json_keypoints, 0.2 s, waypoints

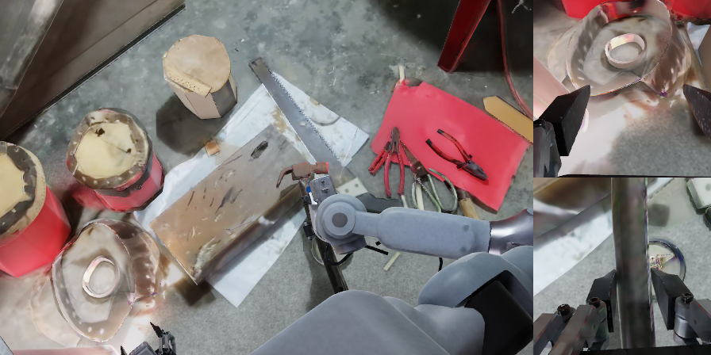R 285 -247 160, 18 -7 -98, -30 -95 1, 30. L 309 212 197, 79 7 -60, 9 -100 0, 74. Camera 88 35 1452, 27 -19 -95, -57 -82 0
{"right": {"points": [263.2, -239.0, 277.4, 292.7, -223.3, 159.5, 277.6, -270.7, 159.8]}, "left": {"points": [213.4, 203.5, 269.3, 312.7, 165.2, 196.7, 304.5, 258.7, 196.8]}}

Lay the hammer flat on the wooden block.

{"right": {"points": [280.0, -204.7, 277.4, 304.9, -202.0, 159.6, 298.8, -221.1, 159.6]}, "left": {"points": [213.3, 203.5, 269.3, 312.7, 164.7, 196.7, 304.4, 259.1, 196.8]}}
